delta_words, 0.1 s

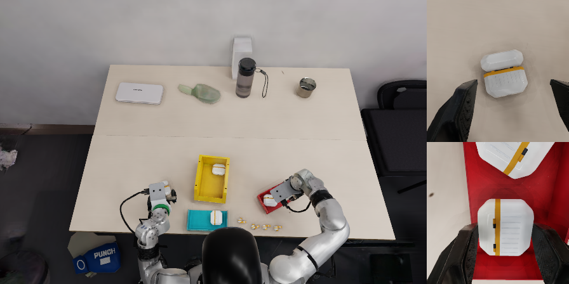R 277 978 243, -8 100 -5, -45 1 89, 44. L -191 935 238, -12 66 74, 99 1 16, 66. Camera 998, 0 90 43, 100 1 0

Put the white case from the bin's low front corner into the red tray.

R right 2 tipaway 0 open 15 L right 0 open 1
